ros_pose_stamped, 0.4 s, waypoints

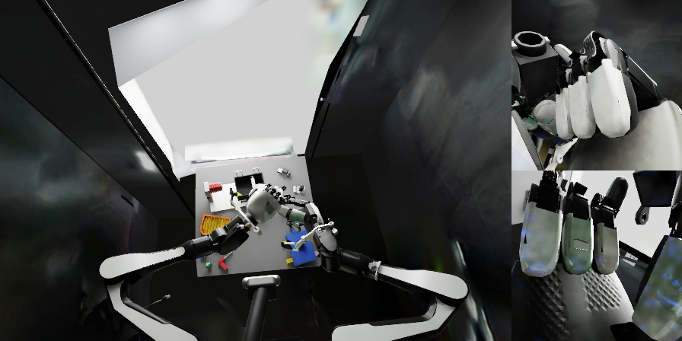R 400 -72 221, 75 57 35, -59 30 75, 46, tips 47 104 72, 52 36 79, 23 78 2, 36 76 -13, 48 75 -28. L 432 -37 245, 35 -53 -77, 40 -66 64, 32, tips 30 -105 65, 35 -50 71, 9 -85 -1, 27 -83 -16, 40 -82 -29. Camera 74 8 1189, 43 0 -90, -4 -100 -2
right_pose: {position: {x: 0.3999, y: -0.0722, z: 0.2213}, orientation: {x: 0.080, y: 0.564, z: 0.584, w: 0.578}}
right_gripper: {position: 0.0462}
right_thumb: {thumb_x: 0.0467, thumb_y: 0.1044, thumb_z: 0.0715}
right_index: {index_x: 0.0520, index_y: 0.0357, index_z: 0.0790}
right_middle: {middle_x: 0.0227, middle_y: 0.0777, middle_z: 0.0017}
right_ring: {ring_x: 0.0361, ring_y: 0.0757, ring_z: -0.0134}
right_little: {little_x: 0.0484, little_y: 0.0748, little_z: -0.0285}
left_pose: {position: {x: 0.4318, y: -0.0369, z: 0.2455}, orientation: {x: 0.905, y: 0.259, z: 0.101, w: 0.322}}
left_gripper: {position: 0.0325}
left_thumb: {thumb_x: 0.0297, thumb_y: -0.1046, thumb_z: 0.0653}
left_index: {index_x: 0.0346, index_y: -0.0499, index_z: 0.0711}
left_middle: {middle_x: 0.0094, middle_y: -0.0851, middle_z: -0.0012}
left_ring: {ring_x: 0.0266, ring_y: -0.0827, ring_z: -0.0163}
left_little: {little_x: 0.0396, little_y: -0.0816, little_z: -0.0286}

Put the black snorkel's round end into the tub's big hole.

right_pose: {position: {x: 0.4253, y: -0.0547, z: 0.2371}, orientation: {x: 0.076, y: 0.566, z: 0.577, w: 0.584}}
right_gripper: {position: 0.0445}
right_thumb: {thumb_x: 0.0467, thumb_y: 0.1041, thumb_z: 0.0715}
right_index: {index_x: 0.0520, index_y: 0.0359, index_z: 0.0789}
left_pose: {position: {x: 0.4318, y: -0.0368, z: 0.2454}, orientation: {x: 0.905, y: 0.259, z: 0.101, w: 0.322}}
left_gripper: {position: 0.0000}
